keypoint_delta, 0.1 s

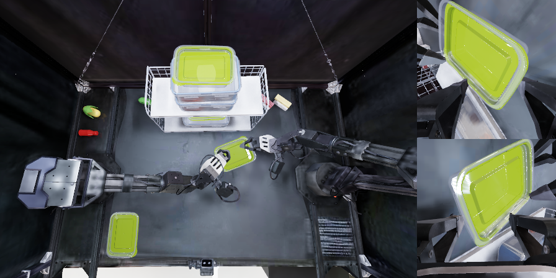R 158 720 133, -71 71 -3, -71 -71 -4, 56. L 59 722 88, 54 70 46, -51 71 -48, 60. Camera 771, 0 97 22, 100 0 0

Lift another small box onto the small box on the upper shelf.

R440498477491495496500499496 L441494512505495505501499497
